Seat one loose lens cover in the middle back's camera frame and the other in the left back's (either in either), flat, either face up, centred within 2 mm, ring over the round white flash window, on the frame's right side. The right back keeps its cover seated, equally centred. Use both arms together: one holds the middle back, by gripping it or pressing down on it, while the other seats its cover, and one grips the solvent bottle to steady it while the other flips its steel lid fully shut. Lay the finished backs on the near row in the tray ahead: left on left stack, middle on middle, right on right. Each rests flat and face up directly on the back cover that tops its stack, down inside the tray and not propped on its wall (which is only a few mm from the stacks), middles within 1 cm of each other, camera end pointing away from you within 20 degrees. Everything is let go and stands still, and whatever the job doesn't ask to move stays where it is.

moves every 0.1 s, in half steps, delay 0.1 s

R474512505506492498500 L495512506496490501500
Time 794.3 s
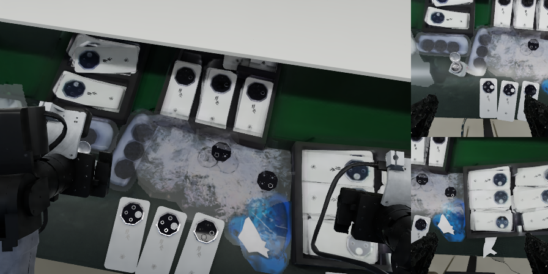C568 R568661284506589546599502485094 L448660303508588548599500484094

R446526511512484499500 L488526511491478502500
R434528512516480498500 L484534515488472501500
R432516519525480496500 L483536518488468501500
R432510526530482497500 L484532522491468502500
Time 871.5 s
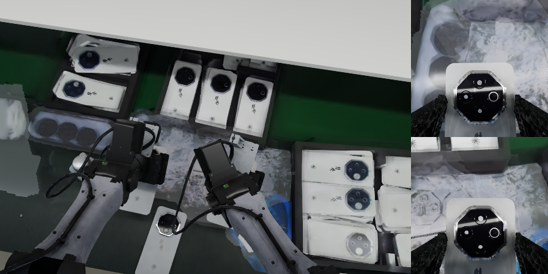C568 R520722315519587545595496468074 L467723325512589543597498476074

R509458618519486506490 L538452644531502502490
R508458601519490506490 L532454623531502502490
R509458598519490506490 L533454620531502502490
R508458594518488504490 L532454616531502502490
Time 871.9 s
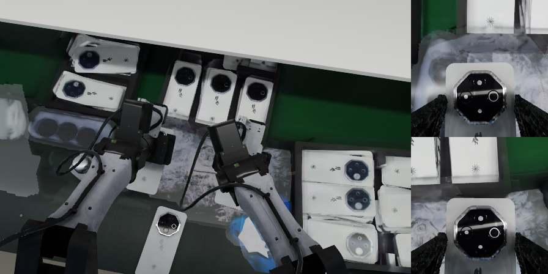C568 R524722326518587547595497470074 L470722336513588545597498475074

R510458600518488504490 L534456622530504503490
R508458581518490504490 L527458600527502502490
R504460572518490504490 L523460590527502502490
R499460568518490504490 L522460583524502502490
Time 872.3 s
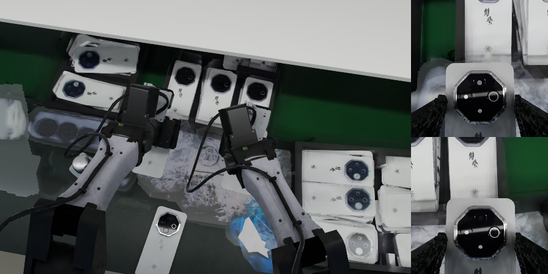C568 R527722334517586548596497472074 L473722346514587548596499474074

R499460573518492504490 L523462585524504502490
R503458570518494504490 L523464580524504502490
R500458560518494504490 L519466568522504503490
R499458556518494504490 L519468563521502504490
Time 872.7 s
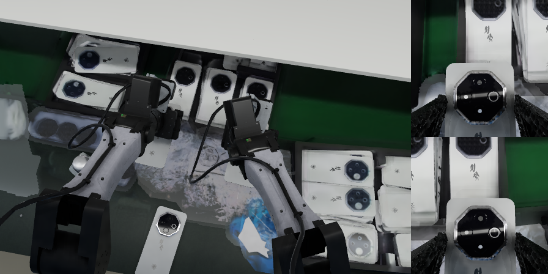C568 R528722339516586549596498473074 L475721352515585550596499473074

R498460554518494504490 L519468563521502504490
R499460556518494504490 L521466564521502504490
R498460554518494504490 L516470558520502503490
R497458552518494504490 L513470555518502504490
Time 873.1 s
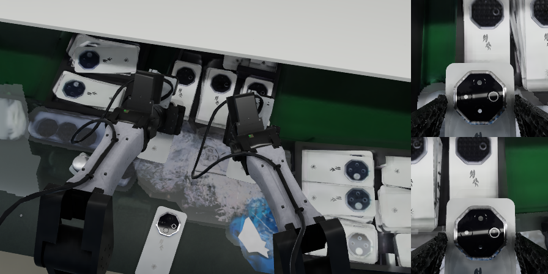C568 R529722341515586549597498474074 L476720355515585551596499472074

R497458552518494504490 L513470555518502504490
R496458548517494502490 L514470552518502504490
R496458545517496502490 L513470548518502504490
R496460541517496502490 L511472544518502504490
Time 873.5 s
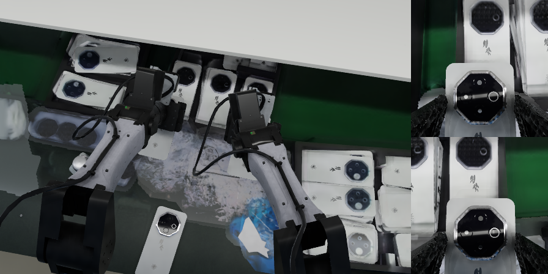C568 R530722343515586550597498475074 L476720356515584551596500472074

R494460539517496502490 L511472544518500504490
R494460539517496502490 L511472544518500504490
R494460539517496502490 L510474537517500502490
R496464535515496504490 L507478530514500502490
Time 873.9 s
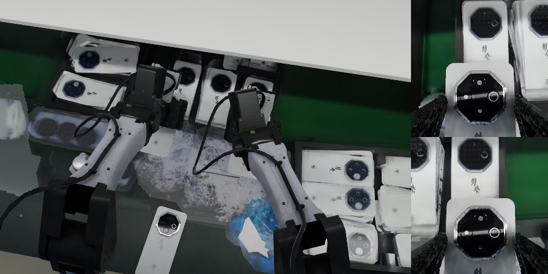C568 R530721344514585551597498475074 L478719358515583553596501471074

R496476525511498502490 L502484523511500502490
R498488514507498502490 L500490517508500501490
R496494505 L499494508
hold
